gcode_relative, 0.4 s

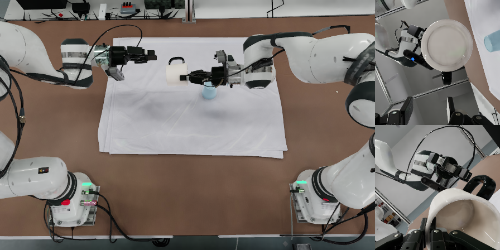R 404 38 262, 1 100 -5, 76 -4 -65, 8. L 501 159 281, 0 -100 -1, 34 1 -94, 50. Camera -110 17 1029, 37 1 -93, -1 -100 -1

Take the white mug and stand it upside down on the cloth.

T1 G91 G1 X-0.1 Y0.5 Z-0.1 A0.0 B0.3 C0.1 S0.3
T2 G91 G1 X0.3 Y-0.1 Z-0.2 A0.0 B-0.1 C0.1 S50.0
